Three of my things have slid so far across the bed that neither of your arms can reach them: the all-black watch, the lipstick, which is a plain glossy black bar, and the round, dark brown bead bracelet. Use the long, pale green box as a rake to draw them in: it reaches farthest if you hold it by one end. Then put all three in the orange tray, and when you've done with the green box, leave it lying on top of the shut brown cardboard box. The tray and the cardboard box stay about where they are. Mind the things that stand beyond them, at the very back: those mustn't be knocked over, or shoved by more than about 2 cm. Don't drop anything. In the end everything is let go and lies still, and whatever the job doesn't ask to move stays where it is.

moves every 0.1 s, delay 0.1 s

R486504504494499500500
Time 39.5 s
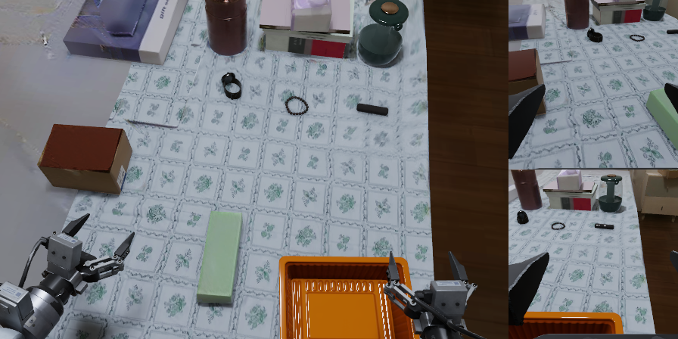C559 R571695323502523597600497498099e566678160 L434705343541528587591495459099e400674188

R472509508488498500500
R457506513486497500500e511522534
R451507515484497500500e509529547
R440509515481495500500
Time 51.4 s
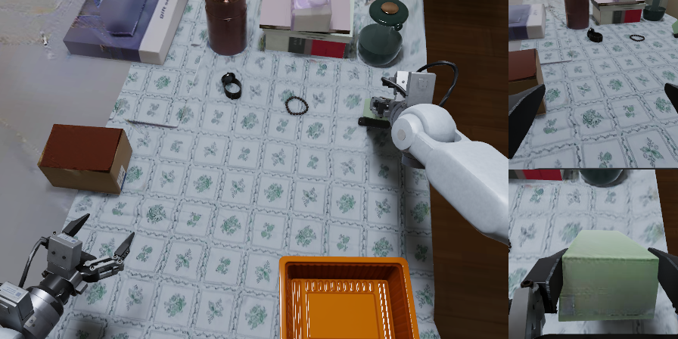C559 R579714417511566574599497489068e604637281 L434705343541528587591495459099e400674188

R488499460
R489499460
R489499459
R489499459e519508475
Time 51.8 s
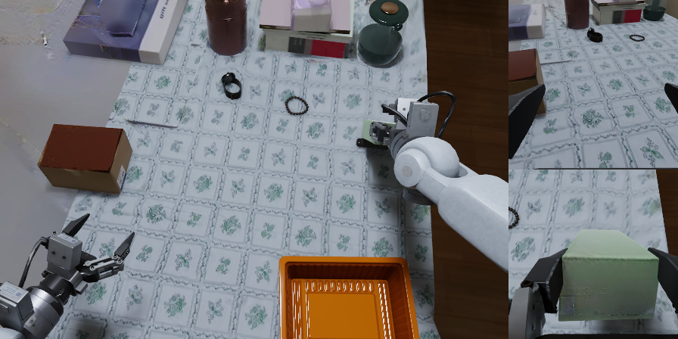C559 R577714400510566574599497489068e615639271 L434705343541528587591495459099e400674188

R489499461e517509475
R490498462
R492485475
R493474488
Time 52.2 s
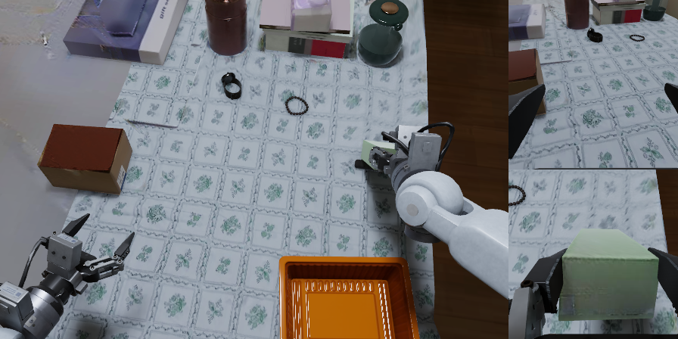C559 R574714385510567574599498489068e621640262 L434705343541528587591495459099e400674188

R495465502
R498464509
R500477508
R500490504e499503500
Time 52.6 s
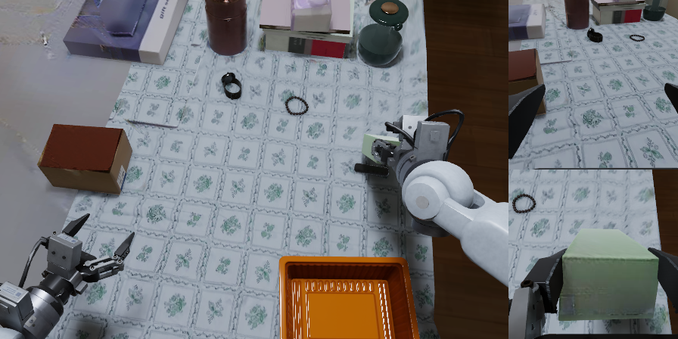C559 R573703384509567574599498490068e623637261 L434705343541528587591495459099e400674188

Re499505499
hold
R498498501
R498499501
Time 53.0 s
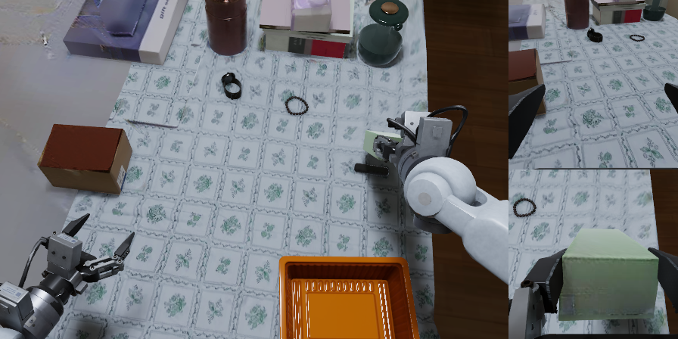C559 R573702385509566574599498490068e625637258 L434705343541528587591495459099e399674189

R498499501
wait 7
R496498493503495502490 L509498500501505498500
R492496487505490505490 L518496500502511496500
R491497478507486506490 L524495501503514495500
R488497475508483507490 L526495500504516495500
R485498469509481508490 L531494500505519494500
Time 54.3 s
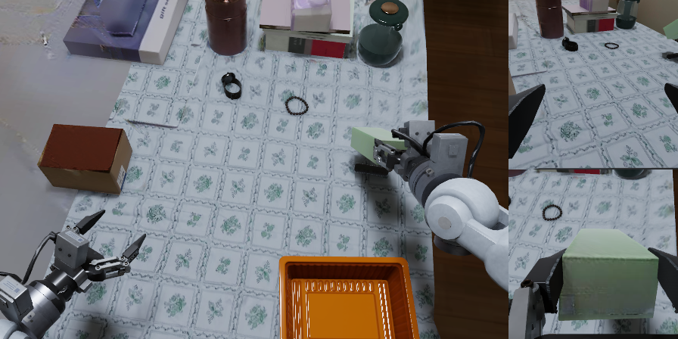C559 R568699379487557581599507510068e630635248 L444702342560520578580491441099e395674195

R485496468511480509490 L534494501505521493500
R485498467510479509490 L535494501504521493500
R486499467510479509490 L534494502504521493500
R488497469510479509490 L535493502505522492500
